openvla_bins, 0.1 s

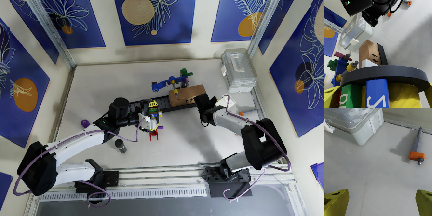R 308 -3 965, 62 -22 75, 60 75 -27, 70. L -27 29 854, 86 -13 48, 3 98 22, 83. Camera 941, -3 -53 -85

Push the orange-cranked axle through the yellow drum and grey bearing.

133 130 133 125 134 135 190 128 128 128 128 128 128 199
